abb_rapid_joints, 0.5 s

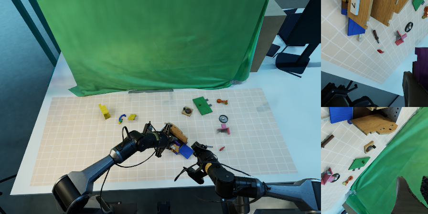R joints 79 59 -46 -56 65 -42, 204 -113 256, 80 19 -57, 32 66 68, 23. L joints -49 81 -66 -18 36 -89, 250 -16 228, 31 -63 -72, 70 -36 62, 9. Camera -112 33 1027, 56 0 -83, -2 -100 -2
T_ROB_R: MoveAbsJ [79.2,59.0,-46.1,-56.0,64.8,-41.7], vmax, fine, tool0;
T_ROB_R: g_MoveTo 22.6;
T_ROB_L: MoveAbsJ [-49.5,80.9,-65.7,-18.2,35.6,-89.1], vmax, fine, tool0;
T_ROB_L: g_MoveTo 8.9;

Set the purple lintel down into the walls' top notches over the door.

T_ROB_R: MoveAbsJ [66.2,58.1,-49.8,-43.5,63.7,-33.3], vmax, fine, tool0;
T_ROB_R: g_MoveTo 22.8;
T_ROB_L: MoveAbsJ [-51.0,88.8,-74.7,-12.0,42.1,-70.4], vmax, fine, tool0;
T_ROB_L: g_MoveTo 0.0;
